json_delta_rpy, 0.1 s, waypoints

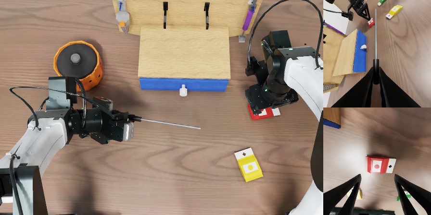R 340 -227 57, 0 -5 -100, 30 -95 5, 70. L 285 131 106, 26 -77 -58, -85 11 -51, 12. Camera 11 34 915, 35 2 -94, 1 -100 -2

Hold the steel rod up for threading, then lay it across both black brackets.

{"right": {"position": {"x": -2.8, "y": -2.5, "z": -1.6}, "rotation": {"roll": -1.9, "pitch": -1.8, "yaw": -17.9}}, "left": {"position": {"x": 40.7, "y": 5.3, "z": 14.8}, "rotation": {"roll": -3.4, "pitch": -7.4, "yaw": -1.0}, "grip": 0.00}}
